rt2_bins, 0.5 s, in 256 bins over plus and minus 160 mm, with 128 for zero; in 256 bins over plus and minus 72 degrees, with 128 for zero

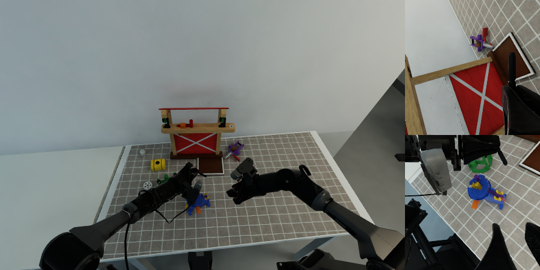R 232 -81 215, 30 57 -76, 70 -68 -23, 26. L 343 49 169, 67 -58 -46, -30 35 -89, 7. Camera -101 43 889, 67 -4 -75, -6 -100 0

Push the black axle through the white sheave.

0 129 128 128 128 128 128 191 86 87 140 136 110 95 255
